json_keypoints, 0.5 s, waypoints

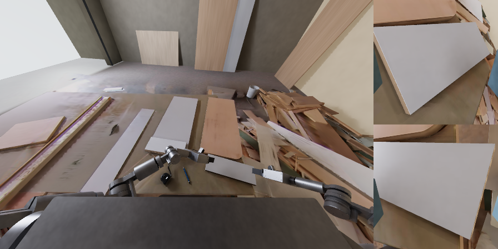R 318 -449 101, 52 41 -75, -2 -87 -49, 80. L 408 -142 110, 16 -81 -57, -61 -53 59, 81. Base. Camera 74 0 754, 71 -1 -71, 0 -100 1
{"right": {"points": [256.2, -497.4, 191.4, 319.4, -404.8, 125.5, 317.3, -492.6, 76.7]}, "left": {"points": [389.4, -45.4, 177.8, 377.7, -169.2, 139.2, 439.2, -115.3, 79.9]}, "base": [0.0, 0.0, 0.000]}

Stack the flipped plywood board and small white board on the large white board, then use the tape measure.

{"right": {"points": [258.3, -497.3, 172.2, 321.6, -404.5, 106.3, 319.4, -492.8, 57.3]}, "left": {"points": [388.2, -52.6, 156.8, 376.4, -176.6, 118.8, 437.8, -122.6, 58.8]}}
